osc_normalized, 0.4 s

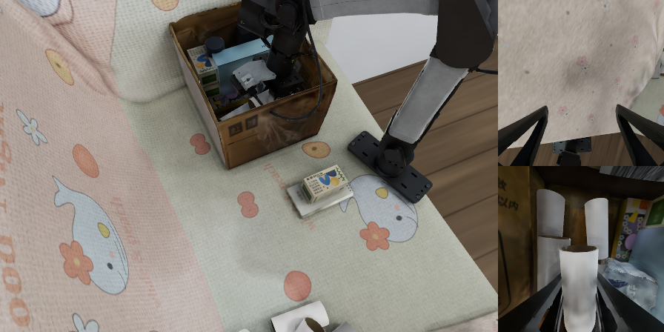R 126 -593 91, 22 -3 -97, -17 -98 -1, 41. L 272 249 304, 47 -1 -88, -2 -100 0, 98. Camera 474 -280 671, -31 -33 -89, -74 67 1

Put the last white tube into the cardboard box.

[0.000, -0.003, -0.007, -0.004, -0.005, 0.001, 0.20, 0.000, 0.000, 0.000, 0.000, 0.000, 0.000, -1.00]
